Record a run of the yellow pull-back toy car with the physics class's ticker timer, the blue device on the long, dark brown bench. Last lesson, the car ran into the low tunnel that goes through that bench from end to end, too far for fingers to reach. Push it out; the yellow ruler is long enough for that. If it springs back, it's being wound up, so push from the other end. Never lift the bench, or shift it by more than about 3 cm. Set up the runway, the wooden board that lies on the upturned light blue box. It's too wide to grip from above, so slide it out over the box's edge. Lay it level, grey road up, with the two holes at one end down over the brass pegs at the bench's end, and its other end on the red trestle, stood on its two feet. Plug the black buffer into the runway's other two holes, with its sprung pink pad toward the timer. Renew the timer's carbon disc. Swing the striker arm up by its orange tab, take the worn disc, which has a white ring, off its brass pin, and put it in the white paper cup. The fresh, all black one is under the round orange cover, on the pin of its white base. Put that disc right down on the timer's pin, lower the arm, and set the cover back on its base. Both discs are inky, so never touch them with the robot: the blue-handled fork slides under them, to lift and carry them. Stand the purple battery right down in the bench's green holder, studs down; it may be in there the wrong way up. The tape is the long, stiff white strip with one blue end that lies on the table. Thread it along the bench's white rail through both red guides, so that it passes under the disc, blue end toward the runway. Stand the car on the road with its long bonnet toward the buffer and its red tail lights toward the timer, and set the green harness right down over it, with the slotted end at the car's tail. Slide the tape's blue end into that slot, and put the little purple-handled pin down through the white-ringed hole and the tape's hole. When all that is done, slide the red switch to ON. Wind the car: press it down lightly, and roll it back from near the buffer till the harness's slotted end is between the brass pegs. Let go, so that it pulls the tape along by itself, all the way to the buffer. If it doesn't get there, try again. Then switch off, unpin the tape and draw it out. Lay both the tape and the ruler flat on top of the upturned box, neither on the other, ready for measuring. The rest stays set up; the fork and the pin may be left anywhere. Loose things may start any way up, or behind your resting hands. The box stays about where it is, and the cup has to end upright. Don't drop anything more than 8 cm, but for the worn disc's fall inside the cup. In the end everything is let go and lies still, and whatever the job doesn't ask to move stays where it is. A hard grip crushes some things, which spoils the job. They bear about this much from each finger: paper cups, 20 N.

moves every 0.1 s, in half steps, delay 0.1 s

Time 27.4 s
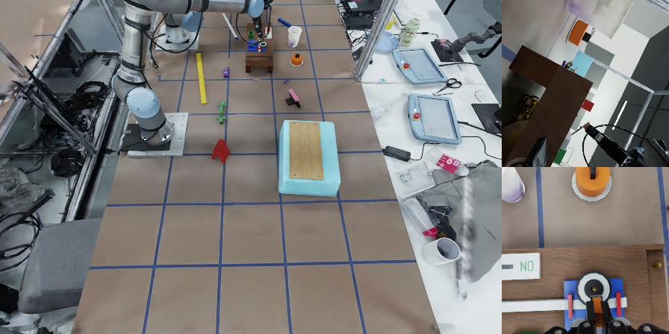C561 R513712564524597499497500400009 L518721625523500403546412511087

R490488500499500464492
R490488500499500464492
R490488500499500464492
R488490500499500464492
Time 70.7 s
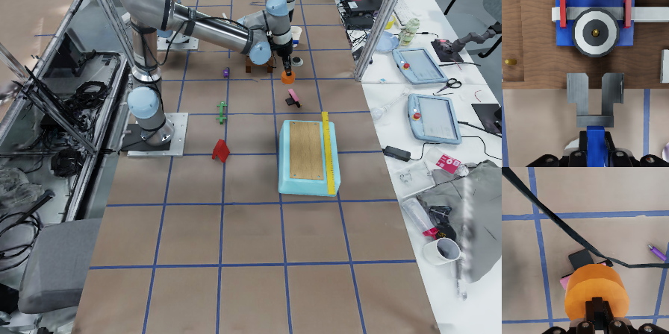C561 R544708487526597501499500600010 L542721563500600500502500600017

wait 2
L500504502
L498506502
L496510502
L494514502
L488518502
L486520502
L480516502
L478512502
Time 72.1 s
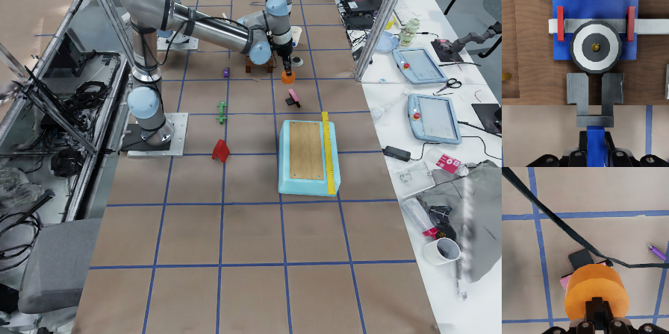C561 R544708487526597501499500600010 L538725564499600500502500600017

L464498501
L464498501
L464498501
L466498500
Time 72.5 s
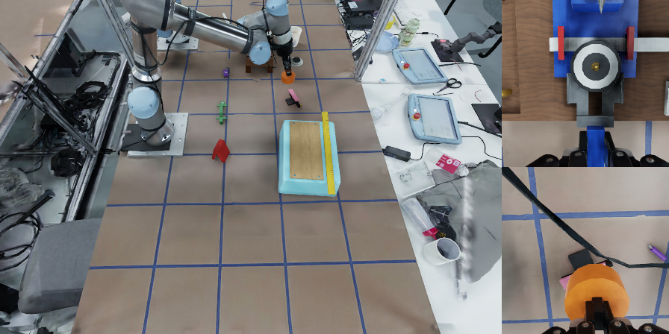C561 R544708487526597501499500600010 L534725564499600500502500600017

L472498500
L476498500
L482498500
L488498500
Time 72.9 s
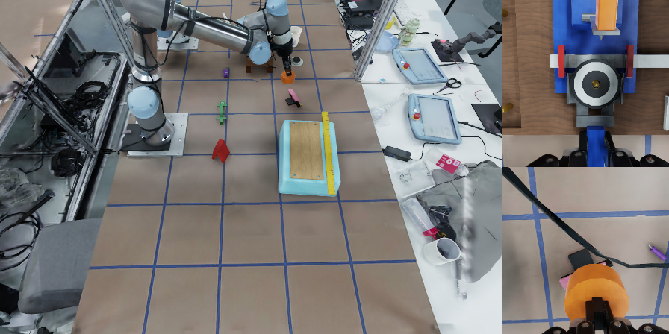C561 R544708487526597501499500600010 L530725564499600500502500600017

L492498500
L496498500
hold
hold
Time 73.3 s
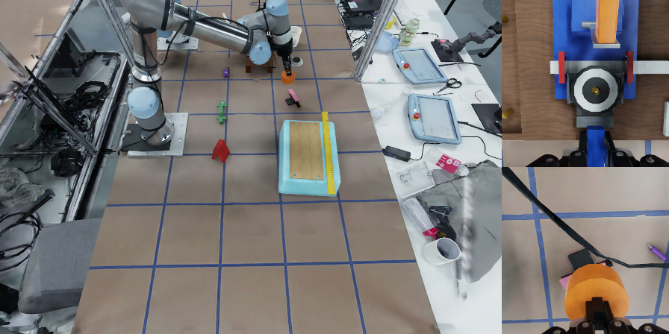C561 R544708487526597501499500600010 L529725564499600500502500600017

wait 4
L500498500
hold
L500494500
L500490500
L500484500
L500480500
L502474504
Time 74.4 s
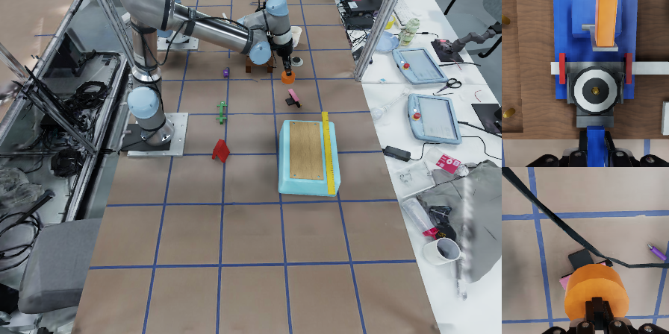C561 R544708487526597501499500600010 L529723564500600500502500600017

L504470506500496500490
L512466518500486500490
L518464528500476500490
L531464546500462500490
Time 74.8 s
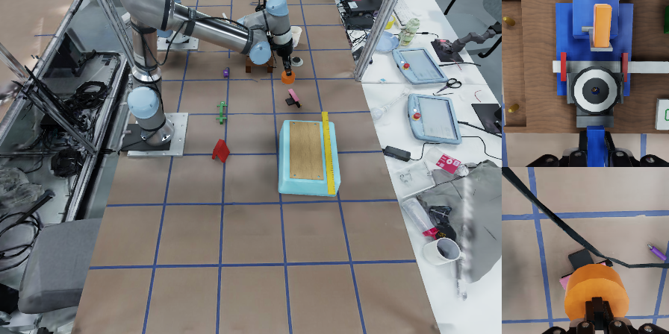C561 R544708487526597501499500600010 L529720564500600500500500600017

L539466559500450500490
L547468573500438500490
L551468581500432500490
L555470585500426500490
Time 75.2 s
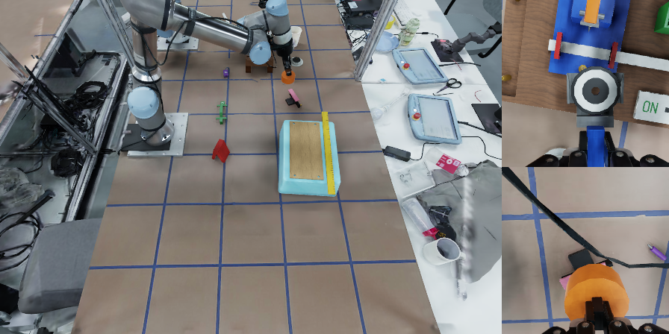C561 R544708487526597501499500600010 L533716571500600500482500598017

L555474589500424500490
L557476589500424500490
L557478591500424500490
L557486591500424500490
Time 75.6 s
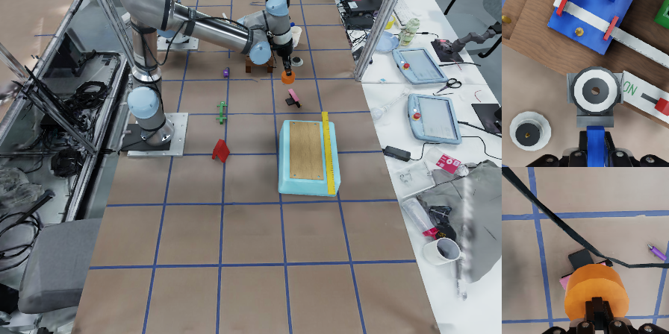C561 R544708487526597501499500600010 L540712581500600500453500588017

L557494591500424500490
L557508591500424500490
L557518591498422500490
L557528591498422502490
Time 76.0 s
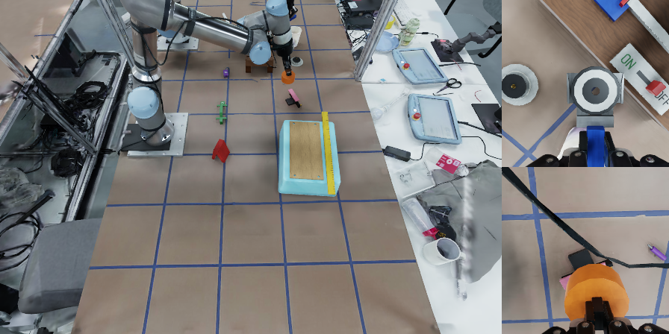C561 R544708487526597501499500600010 L547711592501600500427500569017

L557534591498422502490
L557538591500424500490
L557540591500424500490
L555540587500426500490
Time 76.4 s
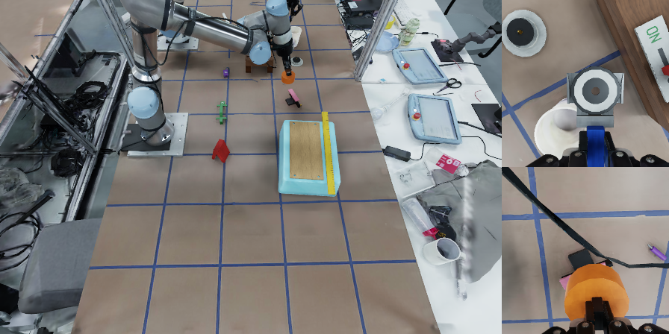C561 R544708487526597501499500600010 L554714602500600500409500542017

L555538585500428500490
L547534575500436500490
L541530565500446500490
L531524548500460500490
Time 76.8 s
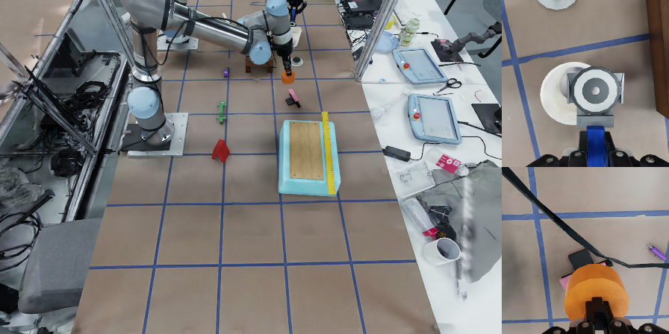C561 R544708487526597501499500600010 L560718612500600500401500514017

L520518534500472500490
L514512522500484500490
L508508512500490500490
L504504508
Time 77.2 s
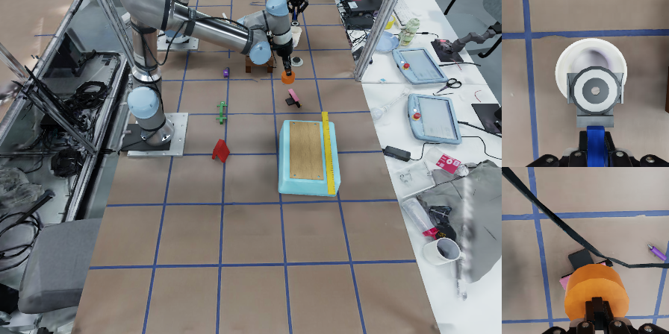C561 R544708487526597501499500600010 L563720617500600500400500501017

L502504504
L502504504
L502504502
hold
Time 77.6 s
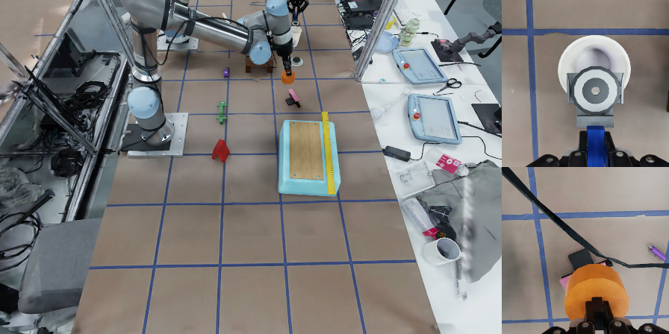C561 R544708487526597501499500600010 L563721617500600500400500499017

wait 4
L498502500
L498504500
L500508502508502502490
L498510502514502502490
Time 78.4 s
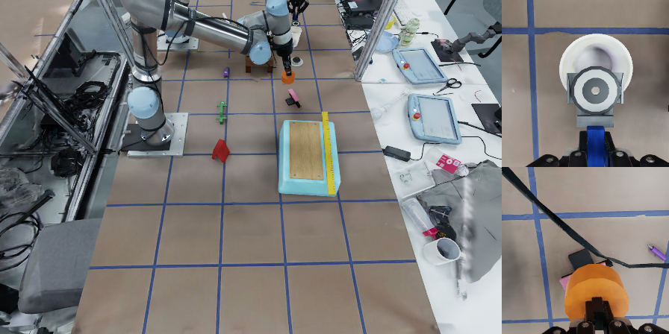C561 R544708487526597501499500600010 L564721617500600500400500499017

L498508500526500502490
L500504498534500502490
L500498496542500499490
L500494496548500499490
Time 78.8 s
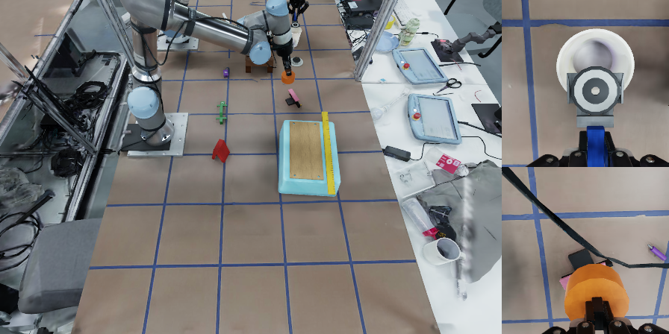C561 R544708487526597501499500600010 L563722618499600509400500499017

L500490494552500499490
L500488492556500499490
L500488490558500501490
L502486488558500501490
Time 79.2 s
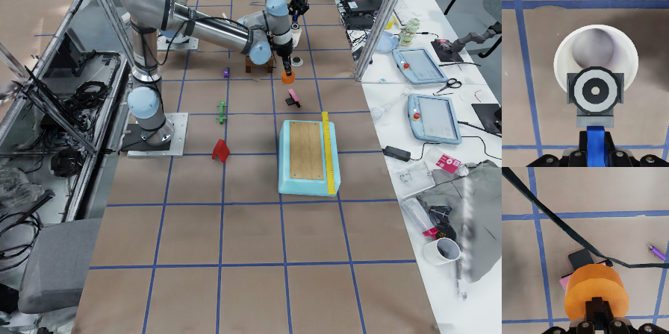C561 R544708487526597501499500600010 L563722617499595530400500499017

L502488486558500501490
L500488484558500501490
L500488482558502501490
L500488480558502499490
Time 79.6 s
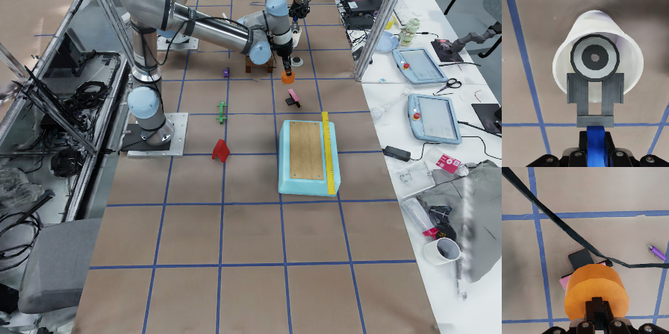C561 R544708487526597501499500600010 L563720616499585552400499499017

L500488478556502499490
L500488478556500499490
L500488478552500499490
L500490478548500501490
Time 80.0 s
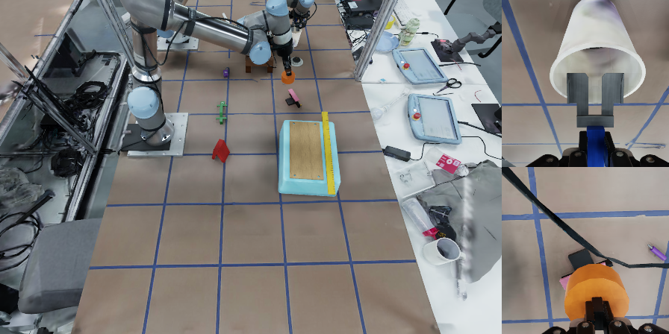C561 R544708487526597501499500600010 L563719614499571571400500499017

L502492482538500501490
L502492486530502502490
L502494490520502500490
L500496494512502500490
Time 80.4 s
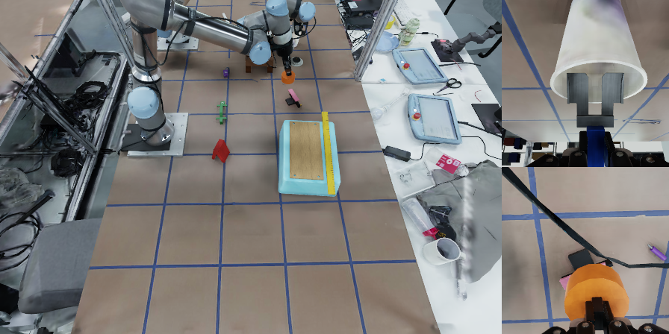C561 R544708487526597501499500600010 L564718612499558582400500499017

L500498496506500500490
hold
hold
hold
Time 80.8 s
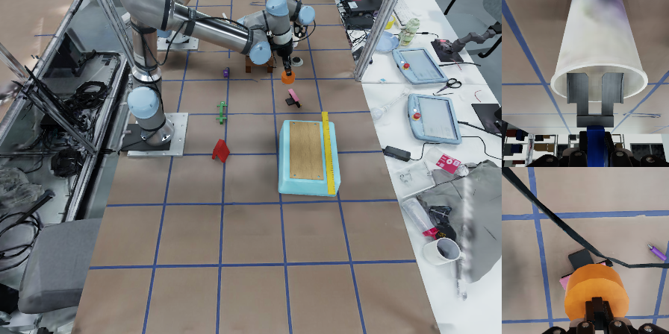C561 R544708487526597501499500600010 L564718612499555584400500499017

hold
hold
hold
hold
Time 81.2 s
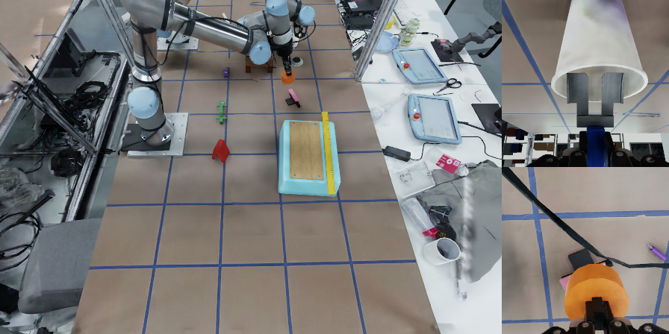C561 R544708487526597501499500600010 L564718611499555584400500499017

L500494500
L500486500
L500470498498502502490
L502454496494502504490
L508442484482506512490
L512436474472510518490
L521452456452518531490
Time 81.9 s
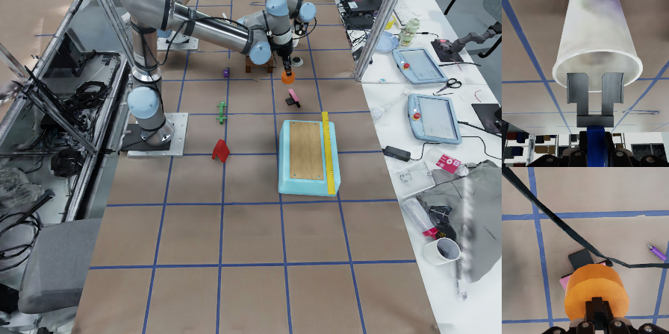C561 R544708487526597501499500600010 L564714610498557582400497500017

L529468440437524539490
L539492421423536543490
L547508407413544543490
L555524399409554537490
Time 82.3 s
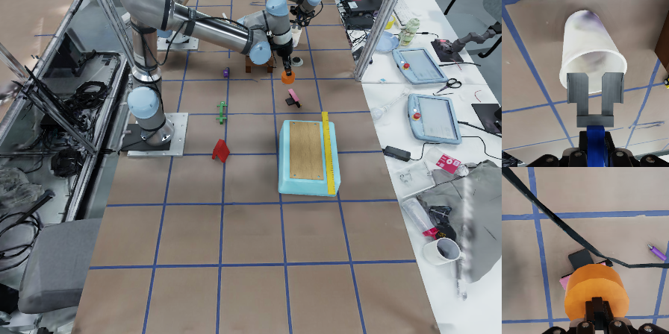C561 R544708487526597501499500600010 L567710604495574567402483511017

L560536393406560531490
L560564397412562523490
L563584399418562513490
L557614411428558507490
